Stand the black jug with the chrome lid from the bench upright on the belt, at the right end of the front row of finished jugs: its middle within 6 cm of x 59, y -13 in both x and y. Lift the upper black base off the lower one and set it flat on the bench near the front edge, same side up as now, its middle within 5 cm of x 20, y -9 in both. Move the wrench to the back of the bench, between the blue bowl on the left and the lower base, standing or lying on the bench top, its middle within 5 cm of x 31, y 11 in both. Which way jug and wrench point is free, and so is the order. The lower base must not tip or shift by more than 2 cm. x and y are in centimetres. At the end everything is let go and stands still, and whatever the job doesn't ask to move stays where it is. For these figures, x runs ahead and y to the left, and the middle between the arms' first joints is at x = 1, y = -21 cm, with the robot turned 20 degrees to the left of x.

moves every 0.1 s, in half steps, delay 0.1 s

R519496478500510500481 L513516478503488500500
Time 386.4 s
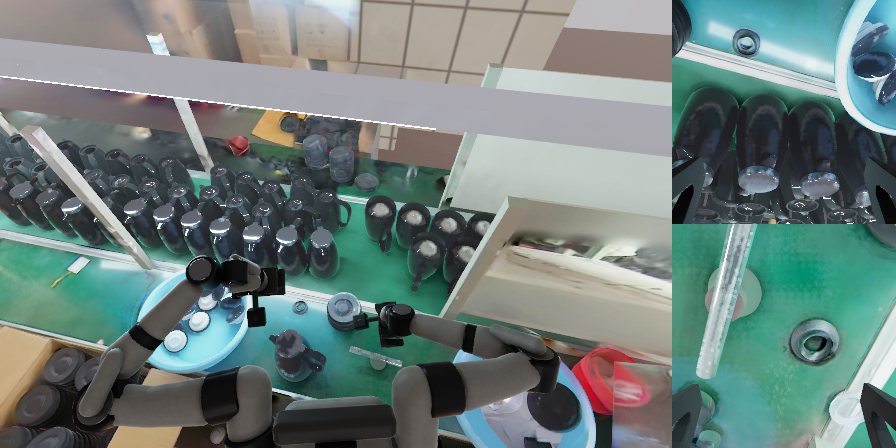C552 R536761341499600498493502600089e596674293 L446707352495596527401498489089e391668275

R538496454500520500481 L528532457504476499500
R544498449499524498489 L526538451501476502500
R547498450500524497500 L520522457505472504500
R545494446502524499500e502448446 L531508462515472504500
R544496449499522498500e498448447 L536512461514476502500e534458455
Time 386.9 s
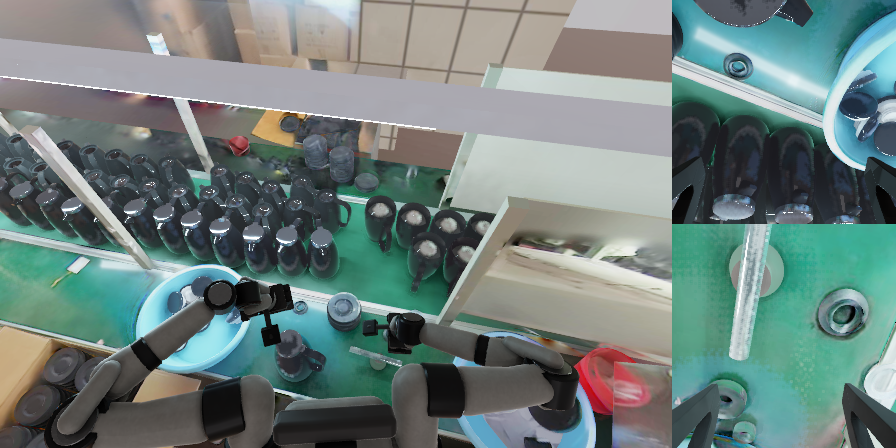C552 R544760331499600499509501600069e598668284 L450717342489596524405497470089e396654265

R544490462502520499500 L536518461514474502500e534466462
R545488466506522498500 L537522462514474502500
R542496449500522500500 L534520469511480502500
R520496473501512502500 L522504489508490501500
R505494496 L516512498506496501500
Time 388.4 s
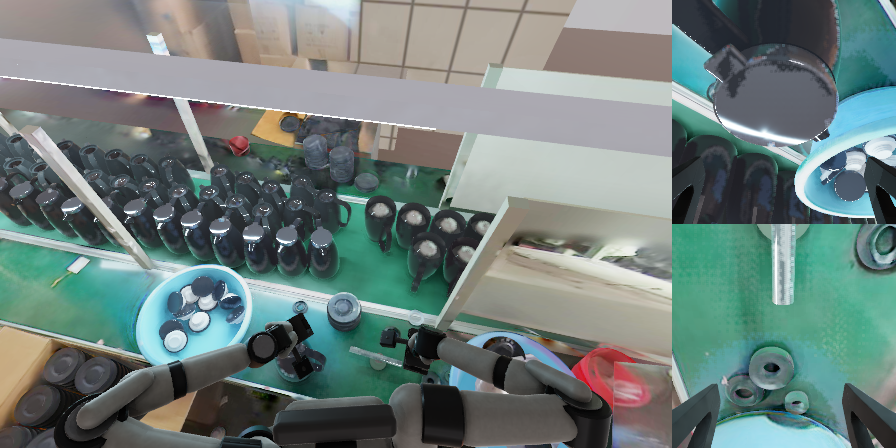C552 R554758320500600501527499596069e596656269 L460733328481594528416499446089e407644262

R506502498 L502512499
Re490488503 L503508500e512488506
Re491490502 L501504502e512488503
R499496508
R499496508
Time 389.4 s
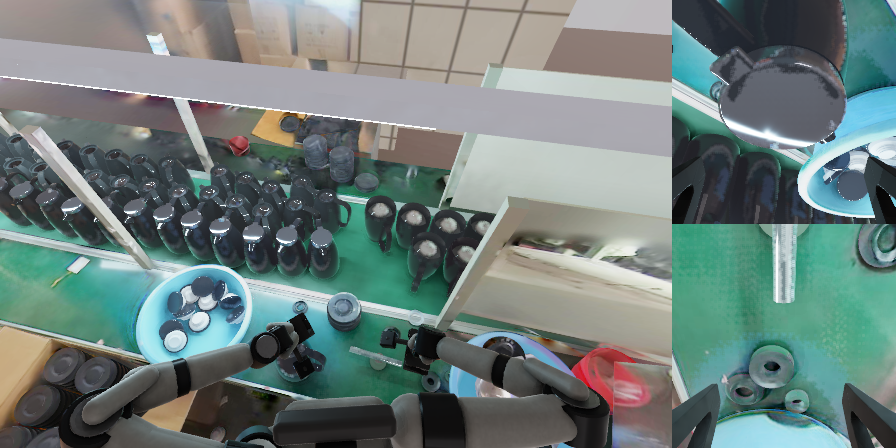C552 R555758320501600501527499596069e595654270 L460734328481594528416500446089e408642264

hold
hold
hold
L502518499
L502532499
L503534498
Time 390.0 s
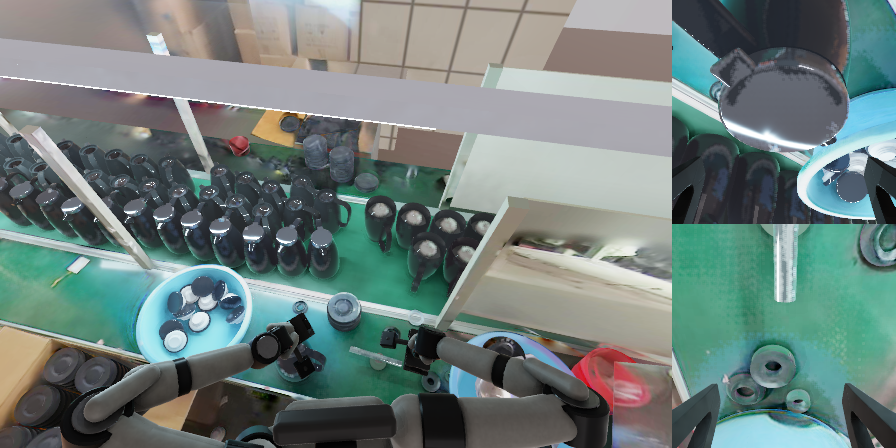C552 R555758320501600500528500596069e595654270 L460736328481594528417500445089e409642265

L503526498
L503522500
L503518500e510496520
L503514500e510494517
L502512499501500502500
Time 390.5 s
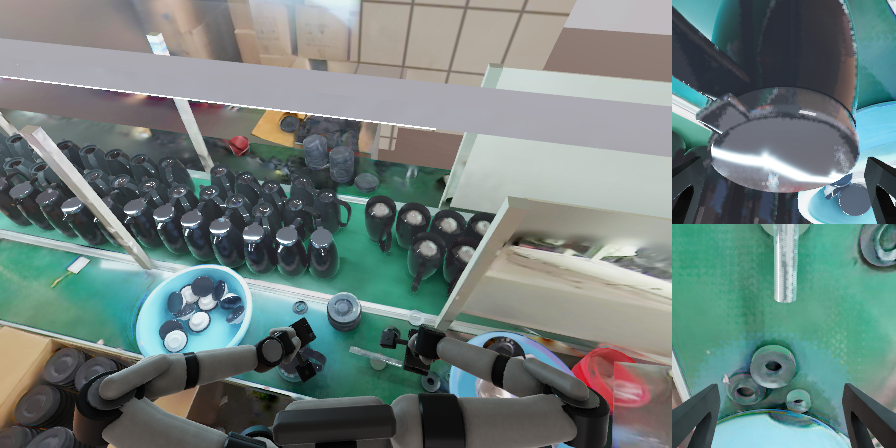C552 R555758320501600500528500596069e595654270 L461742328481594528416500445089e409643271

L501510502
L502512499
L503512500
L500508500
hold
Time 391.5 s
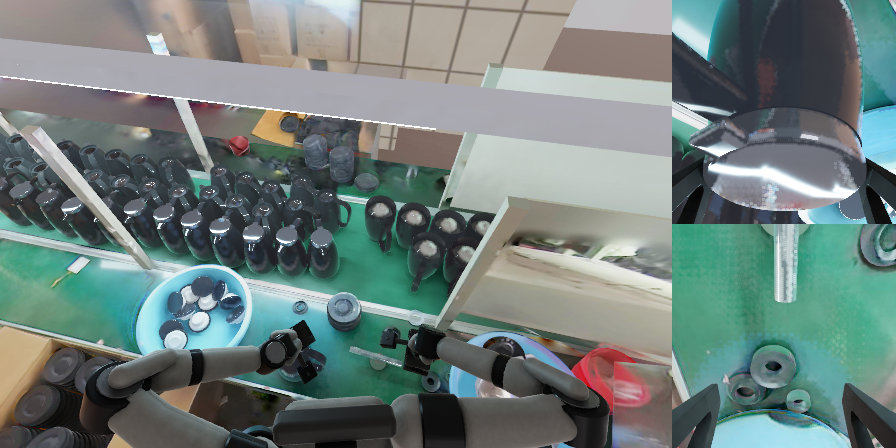C552 R555758320501600500528500596069e595654270 L461745328481594528417500445079e411643274

L502500499500500500460
L500500500500500500460
L500474500
L502448499
L504406509
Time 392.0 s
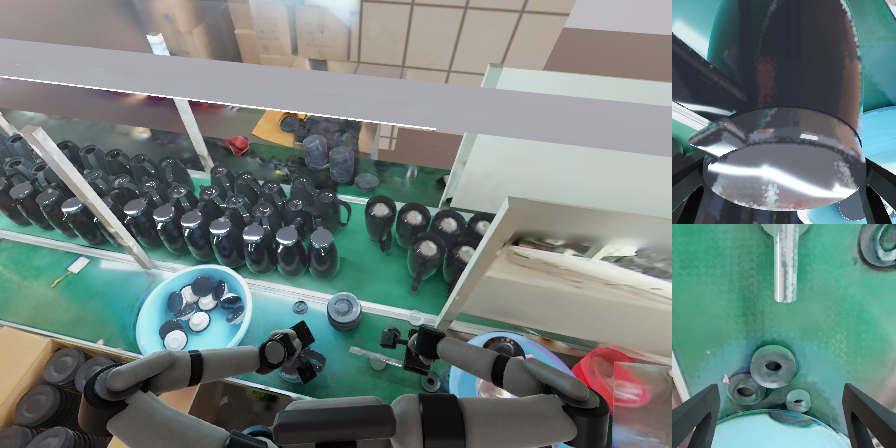C552 R555758320501600500528500596069e595654270 L461744326481595526417499445079e410643272

L512376526507502500490
L524374549510508500490
L536390555507510500490
L543430558503512500490e530470533
L546456561504514502490e536472551
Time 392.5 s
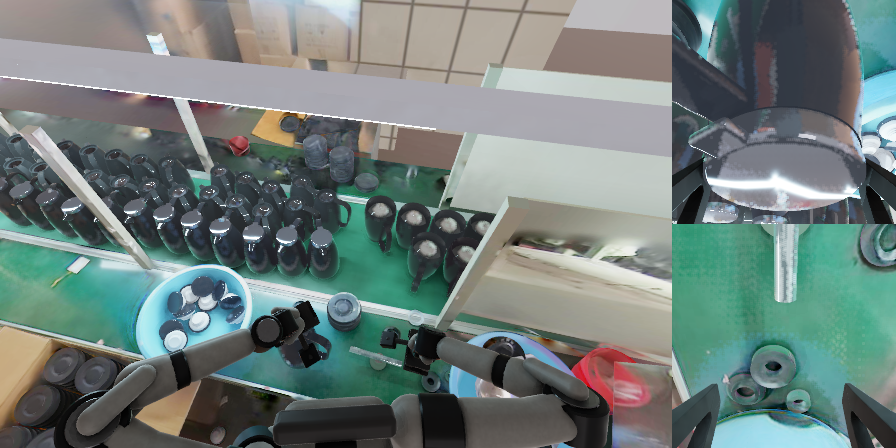C552 R555758320501600500528500596069e595654270 L466720333483595528414500449079e411639264

L550468560504514502490
L541472542504510499490
L540482543503510498490
L541490552502512499490
L555484566504514499490
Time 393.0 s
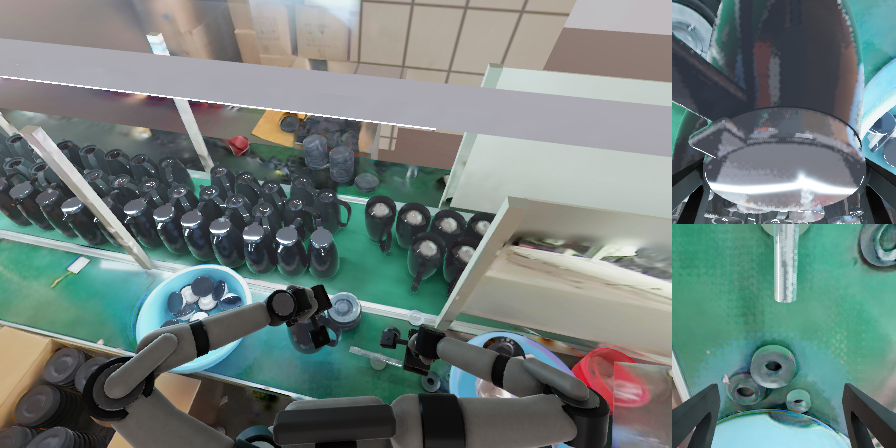C552 R555758320501600500528500596069e595654270 L475717344485595528410498457079e417636276

L542482546506510498490
L541486544504512499490
L545486554504514499490
L556480571507514500490
L540480547507510500490
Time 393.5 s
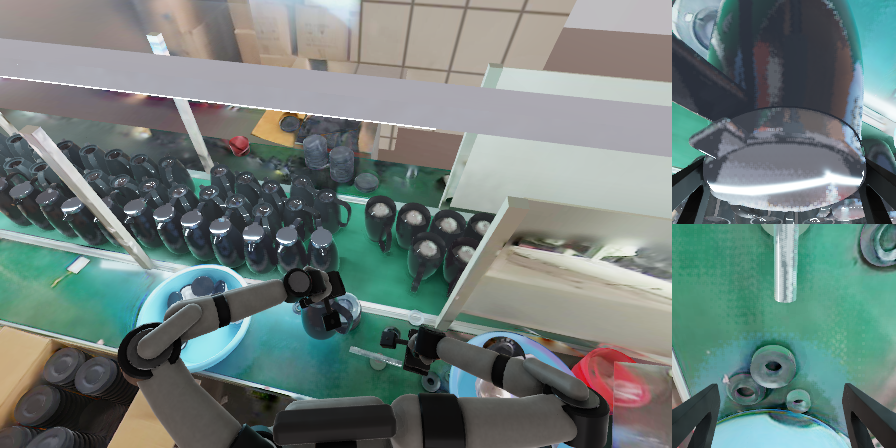C552 R555758320501600500528500596069e595654270 L485718356488595529406499467079e422638289

L540484543504510499490
L544484552503512500490
L556478571507512500490
L540478547507508500490e519518536
L540484543504508499490e519522536
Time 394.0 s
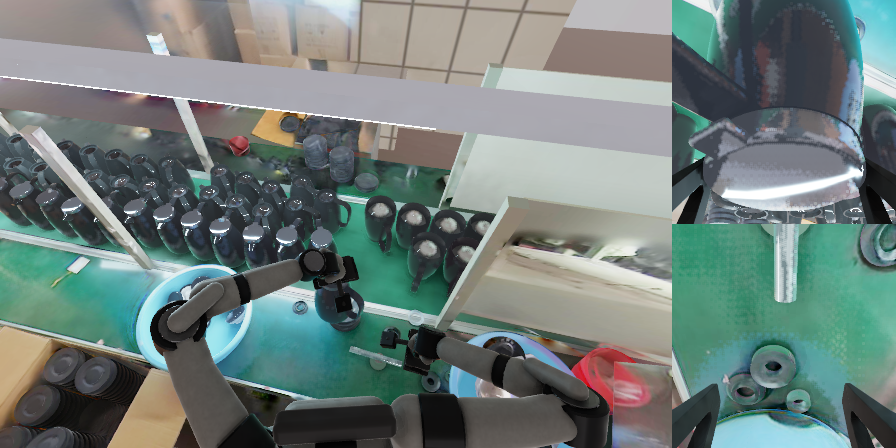C552 R555758320501600500528500596069e595654270 L495717368492594532403500475079e429642301

L540486553501508502490
L550480570504510499490
L540474547506508498490
L540478543504506499490
L541484552502506499490
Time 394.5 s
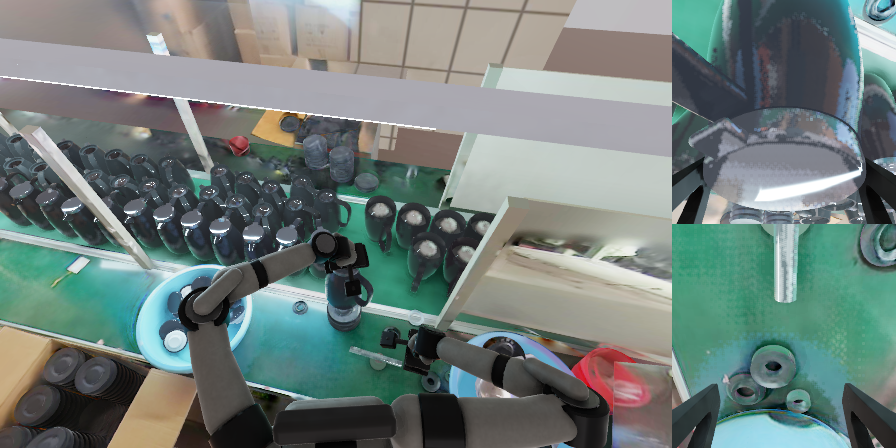C552 R555758320501600500528500596069e595654270 L502718379493595532402499482079e436648310

L547478572506504498490
L539476546506504498490
L535482544
L540484553
L545480574e565538534
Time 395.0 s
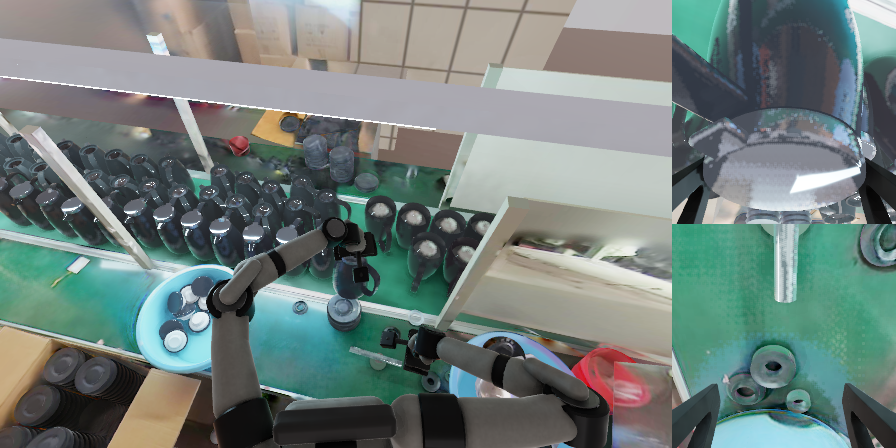C552 R555758320501600500528500596069e595654270 L509718389494595532401499485079e445653317

L535478544e544524522
L532504533
L534522539
L538526557
L535538534
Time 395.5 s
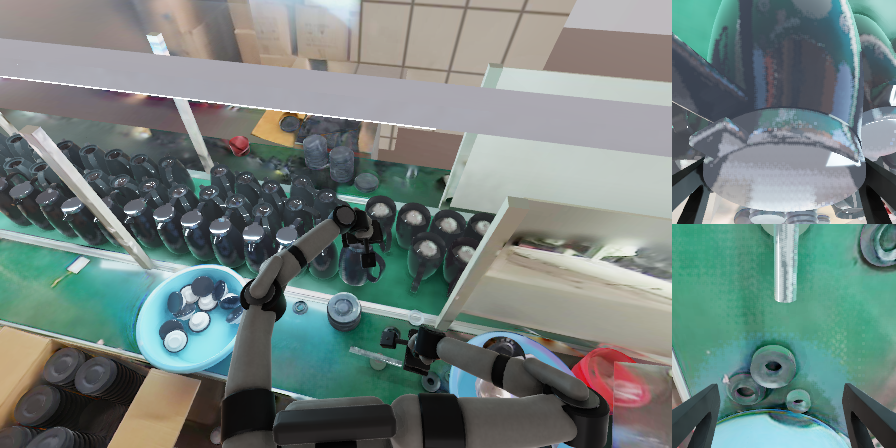C552 R555758320501600500528500596069e595654270 L515722405492594533401498483079e459663323

L533552510501504494490
L528556501499506496490
L516530505
L509520506
L511516504
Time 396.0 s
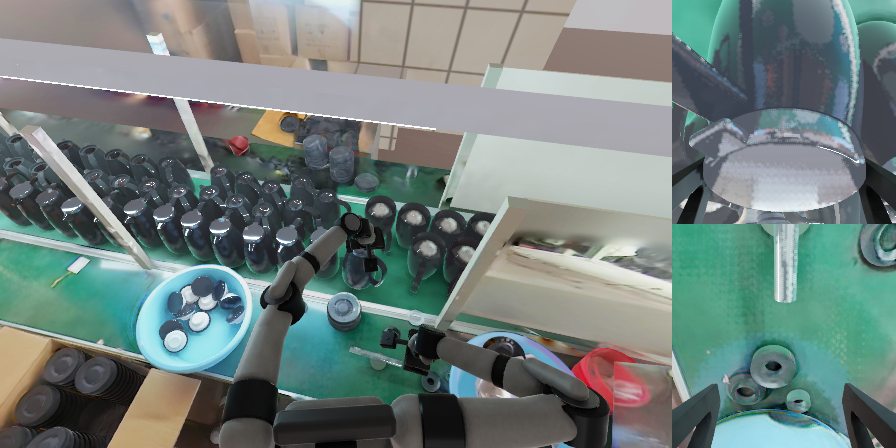C552 R555758320500600500528500596069e595654270 L518736407493595532401498485079e467670325

L508520504e496518505
L508514504
L511504504
L512496506
L514494505
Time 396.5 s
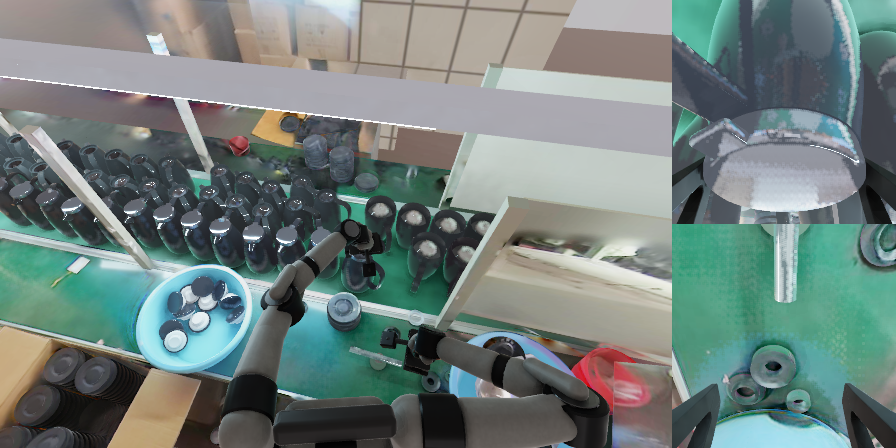C552 R555758320500600500528500596069e595654270 L517744408493595532401498484079e467675326

L512494506
L511494504
L512498503
L510502503
L511500502
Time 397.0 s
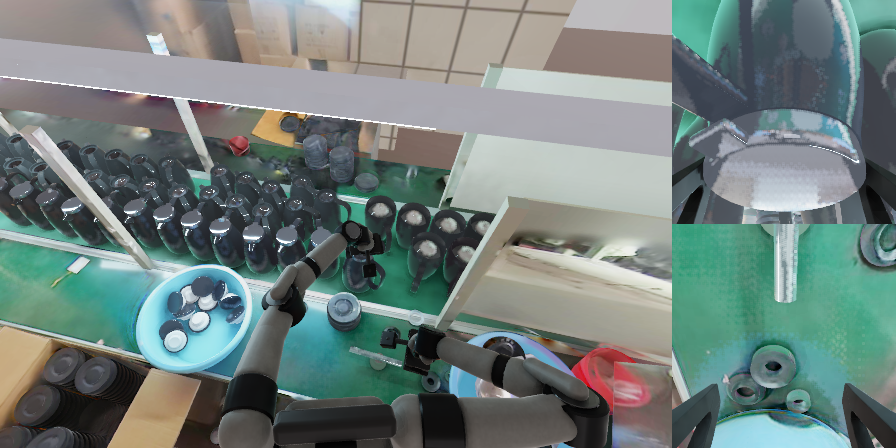C552 R555758320500600500528500596069e595654270 L518745408493594533401498485079e467676326

L510500500
L510498500
L510498500
L508498501
L510498500
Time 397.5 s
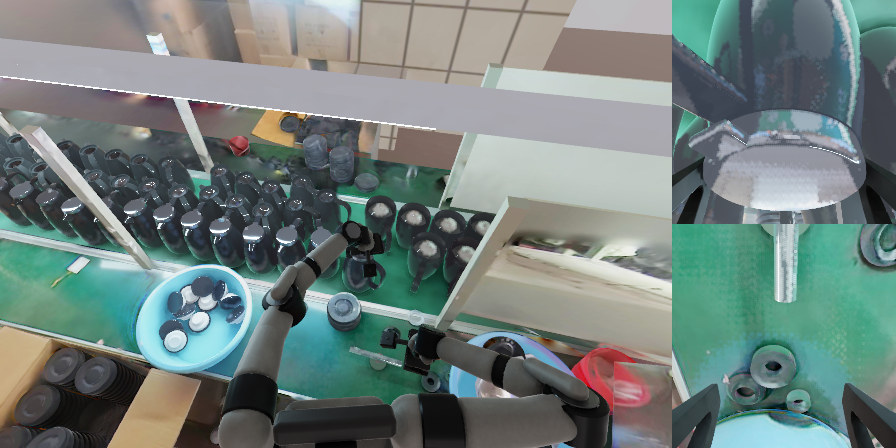C552 R555758320500600500528500596069e595654270 L518745409493594534401498485079e467676326

L509498498
L508498497
L504500499
L504500499
L504500499
hold
L504500499
hold
L504500499
L504500499
hold
L504500499
L504500499500500500514
L504500499500500500512
L503500498500500500511
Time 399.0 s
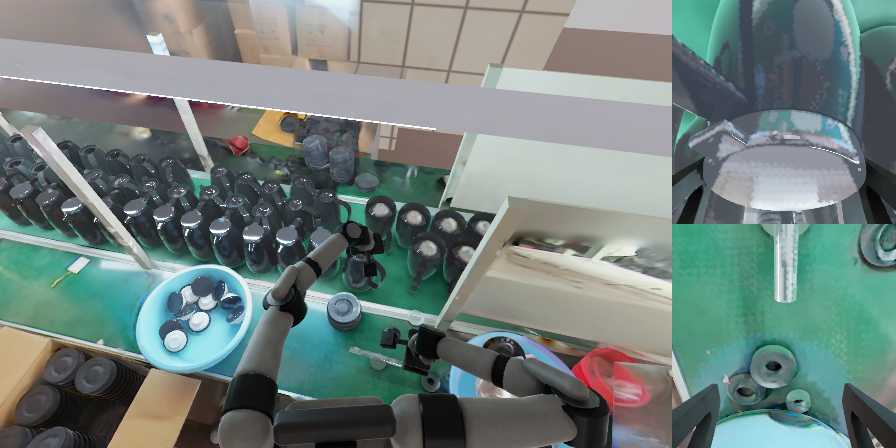C552 R555758320500600500528500596069e595654270 L518745409494594534401499485083e468676326

hold
hold
L496498501
hold
L490462480497500500500
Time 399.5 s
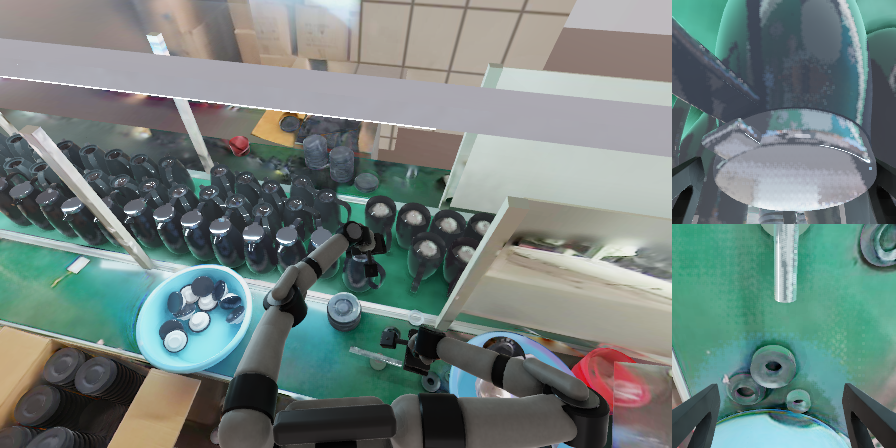C552 R555758320500600500528500596069e595654270 L519745409494594534401499485089e467675326

L483424460492500499500
L462436453488500501500
L441474454487496502500
L424512449482496503500
L440508470488496504500
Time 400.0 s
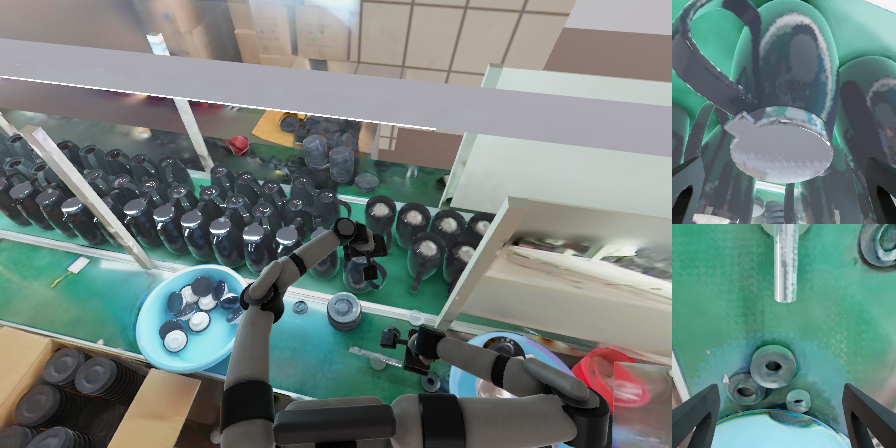C552 R555758320500600500528500596069e595654270 L517735396499597524401502487090e455669325

L450504470490496503500
L452508453487498502500e443500488
L444512442484500502500e435500484
L447512470488496501500
L451522472490496503500
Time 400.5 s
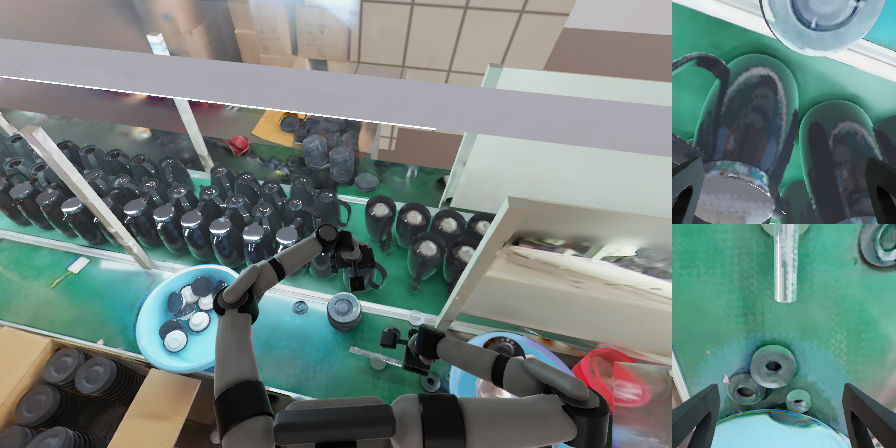C552 R555758320500600500528500596069e595654270 L507736385500599513401502487090e442668322

L455532456487498502500
L451542444486498501500
L458528471491496502500
L463536478496496501500
L470548470496500501500
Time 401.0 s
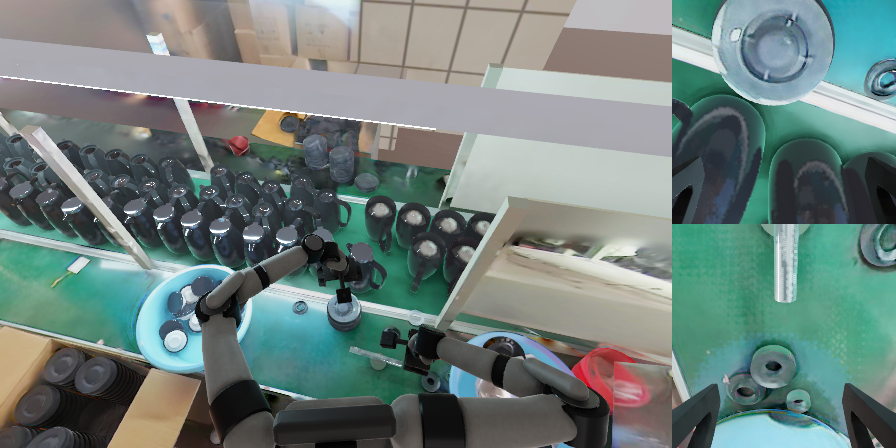C552 R555758320500600500528500596069e595654270 L499743375500600504401500485090e433669319

L465558464494500502500
L466544481
L476536491
L482536493e485522496
L483536490e486524498
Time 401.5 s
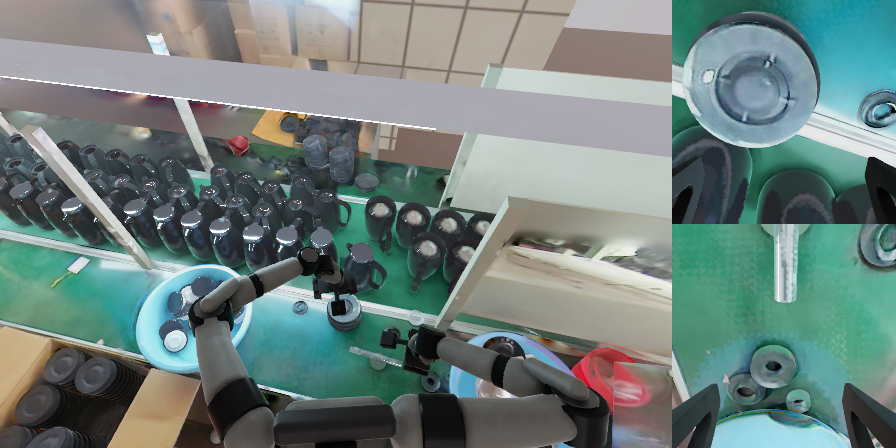C552 R555758320500600500528500596069e595654270 L495753369501600501401501485090e429672317

L481534492
L483524498
L486520498
L488520497
L486518498
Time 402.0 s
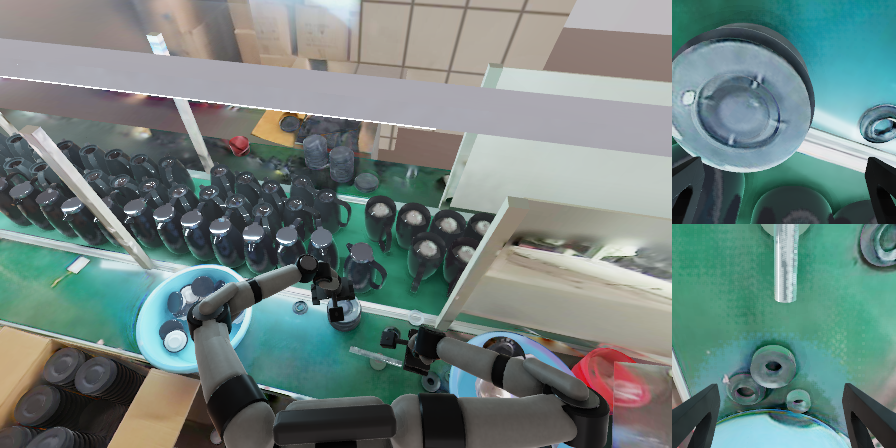C552 R555758320500600500528500596069e595654270 L493759366501600500401501485090e427675317

L487516500
L486516498
L486516498
L488512501
L490508503
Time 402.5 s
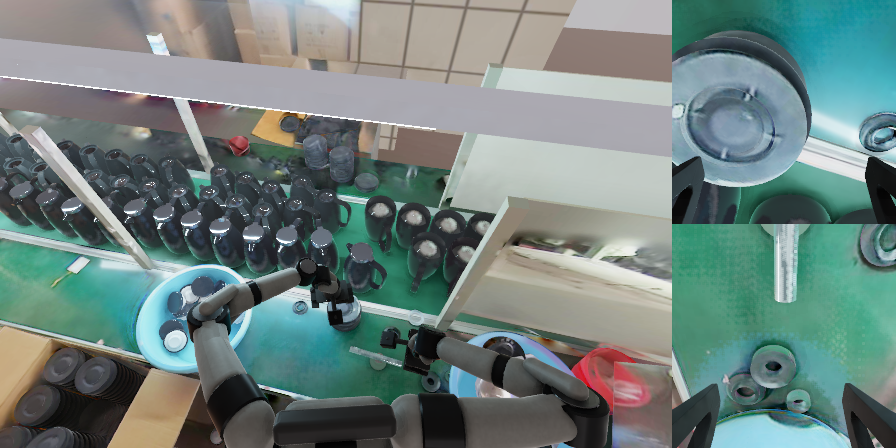C552 R555758320500600500528500596069e595654270 L492762365501600500401501485090e426676317

L491504504
L490504503
L491504504
L491504504
L492502503
L494502502
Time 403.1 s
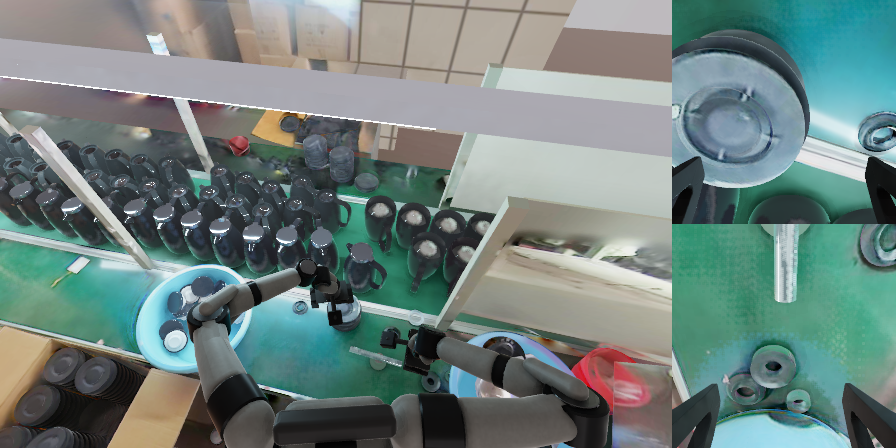C552 R555758320500600500528500596069e595654270 L492762365500600501401500485090e426676317

L496502501
hold
hold
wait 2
L498516501497500500469
L498528501497500500469
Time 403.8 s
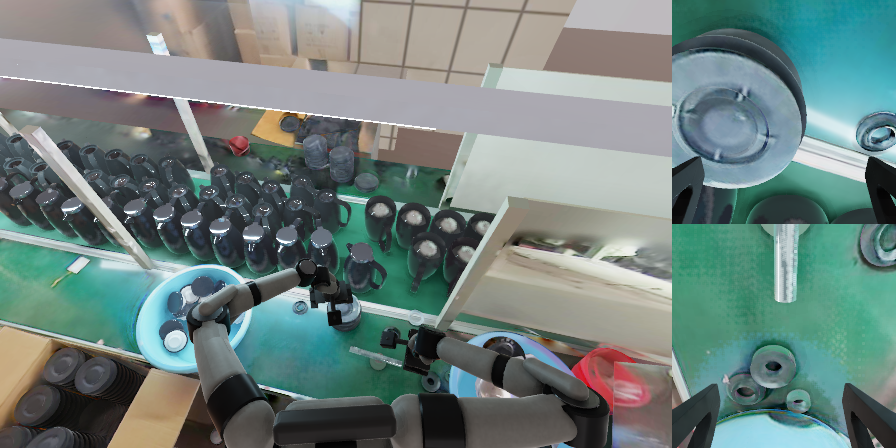C552 R555758320500600500528500596069e595654270 L491763366500600501401500485084e426677317

L500532500499500498480
L510524497
L509520498
L504516499
L506514498
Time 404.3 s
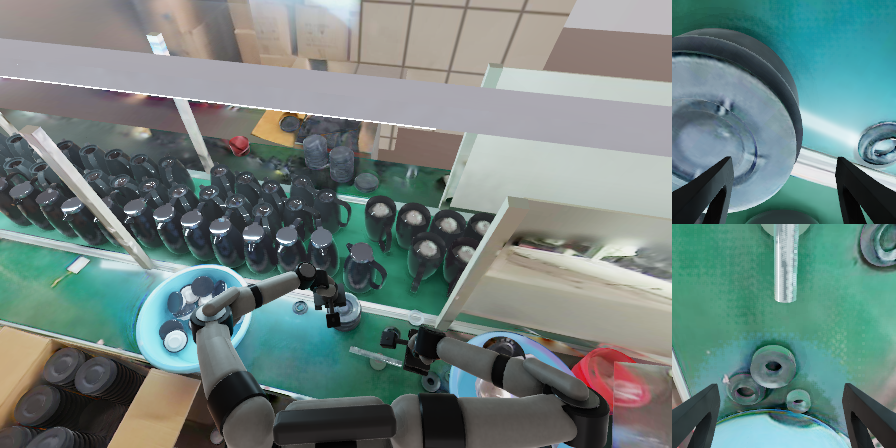C552 R555758320500600500528500596069e595654270 L490769366500600500401500485057e427680317

L506512501
L504512499
L504512499
L504510499
L507506500
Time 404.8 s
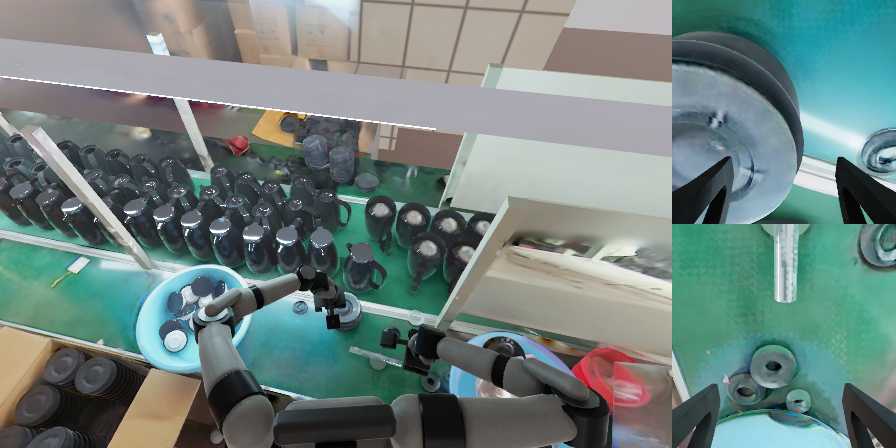C552 R555758320500600500528500596069e595654270 L490772366500600500401500485057e427682318

L507502500
L506500501
L504500499
L504500499
L504500499
L504500499
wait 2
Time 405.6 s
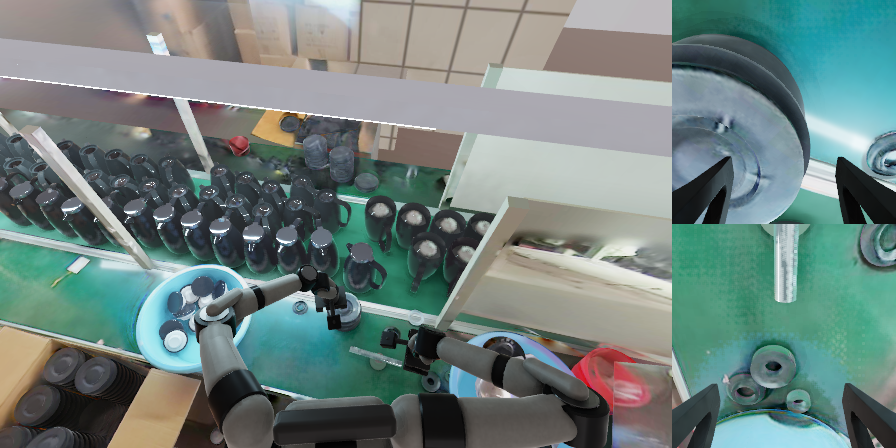C552 R555758320500600500528500596069e595654270 L491773366500600500401500485057e428682318

hold
L498500501500500500460
L498500501500500500460
L500500500500500500460
L497500500500500503476
L497500500500500503480
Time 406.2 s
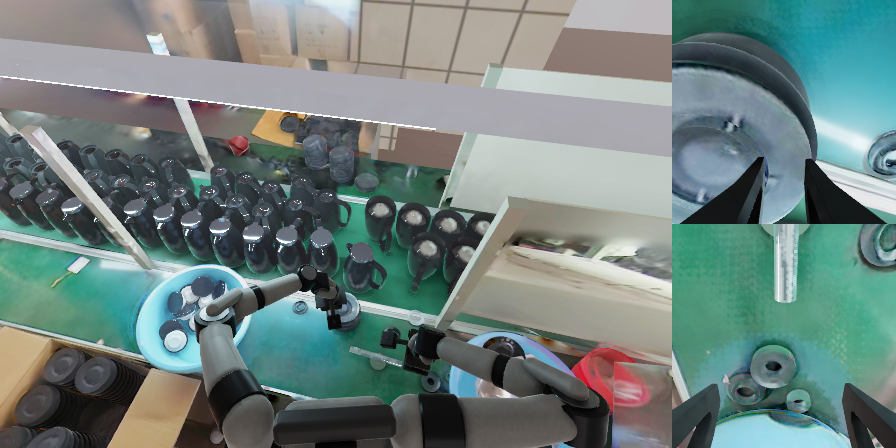C552 R555758320500600500528500596069e595654270 L491773366501600500401501485021e428682318

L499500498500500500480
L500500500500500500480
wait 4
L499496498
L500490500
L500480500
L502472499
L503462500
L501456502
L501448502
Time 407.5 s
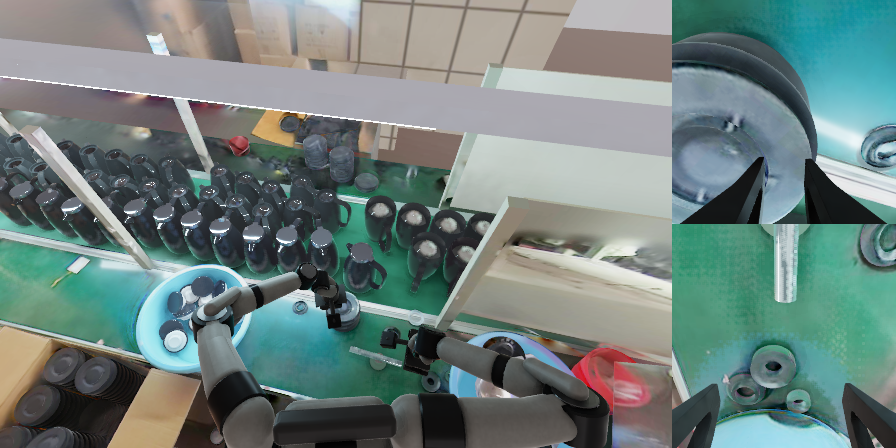C552 R555758320500600500528500596069e595654270 L491768365500600500401500485021e427679317

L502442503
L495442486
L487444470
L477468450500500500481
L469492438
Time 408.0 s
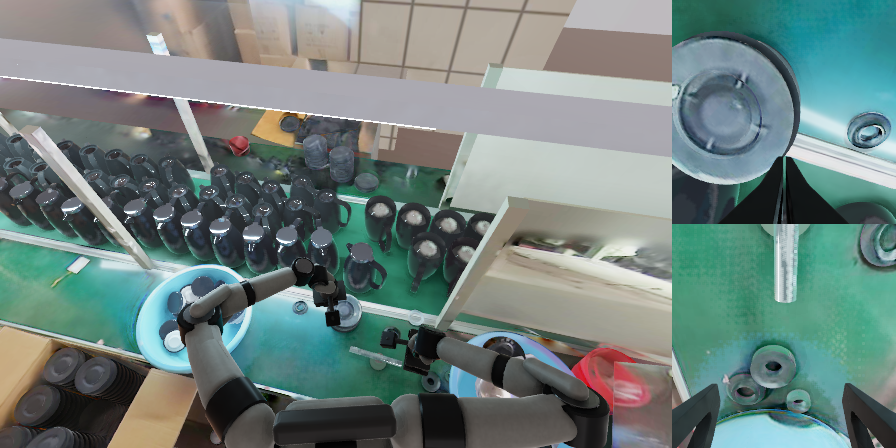C552 R555758320500600500528500596069e595654270 L490756361500600501401500486001e423672313

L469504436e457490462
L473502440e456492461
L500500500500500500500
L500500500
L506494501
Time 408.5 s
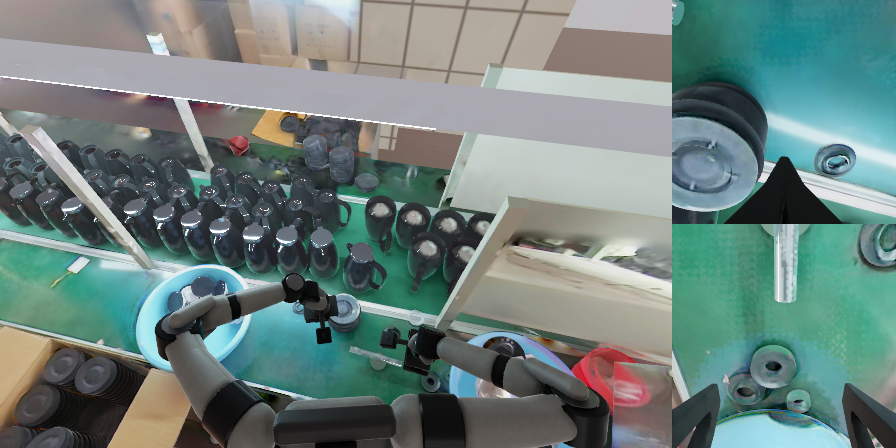C552 R555758320500600500528500596069e595654270 L484757351499600499401498486000e416669307

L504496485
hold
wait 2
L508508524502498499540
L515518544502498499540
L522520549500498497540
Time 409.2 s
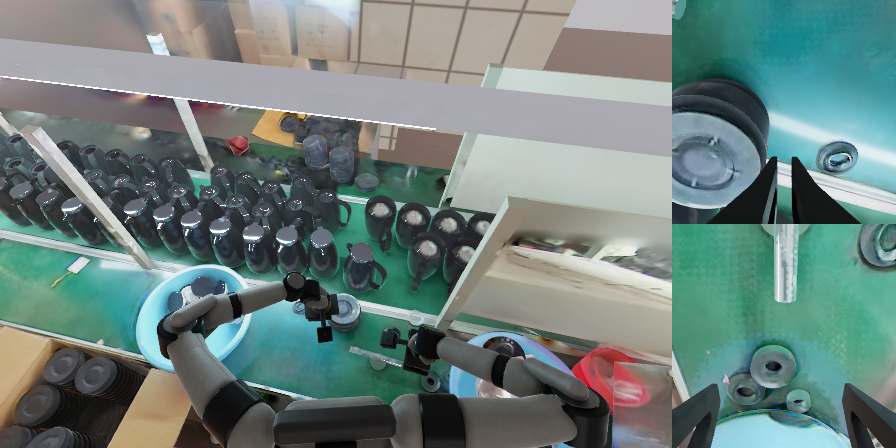C552 R555758320500600500528500596069e595654270 L485758352498600499401498485018e417670308

L522510523500502497530
L517508520502502499517
L514510525502502499508
L515510526
L513506520
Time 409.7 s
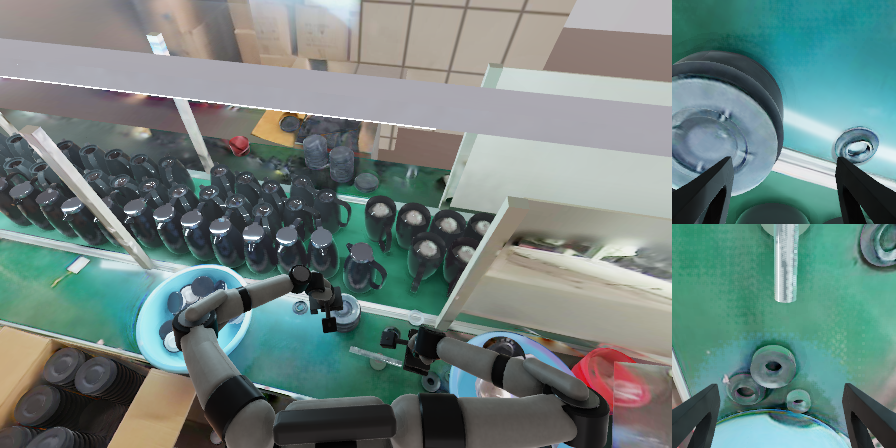C552 R555758320500600500528500596069e595654270 L488761360499600500401499484057e421674313

L512504516
L511504514
L510504513
L510502513
L510502513502500499500
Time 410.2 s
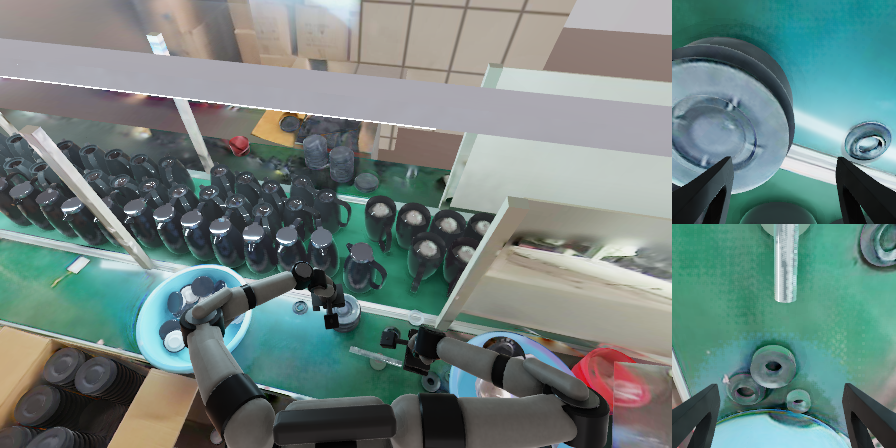C552 R555758320500600500528500596069e595654270 L489763363500600500401500485057e423677315

L508502511
L506500508
L505498506
L504498505
L502498503
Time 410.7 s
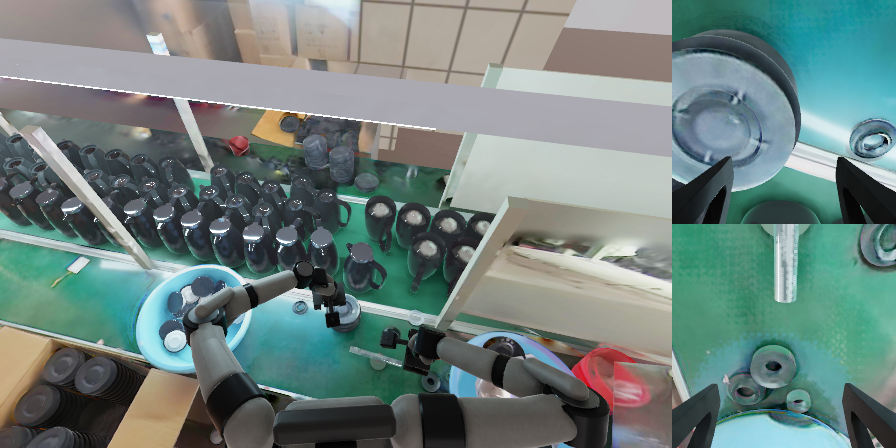C552 R555758320500600500528500596069e595654270 L490763364500600500401500484057e424678316

hold
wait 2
L503514500
L504526499
L503532498
L504526499
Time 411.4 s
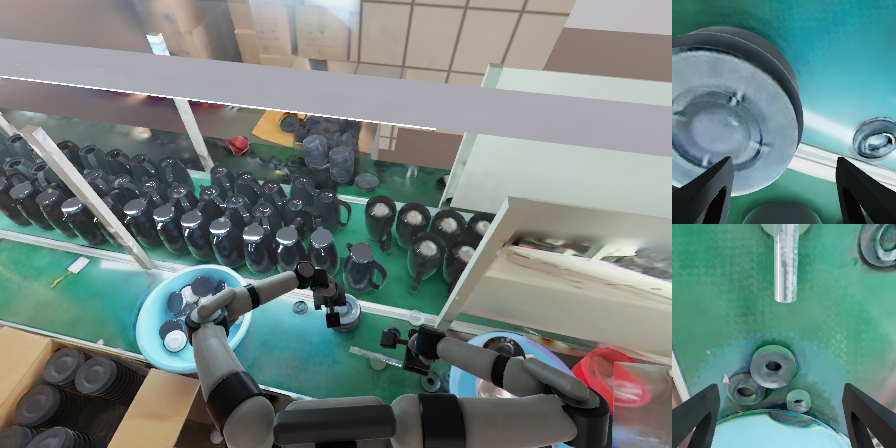C552 R555758320500600500528500596069e595654270 L490766365499600501401500485057e425679316

L503522498
L502520496
L502516499
L502516499
L502516499
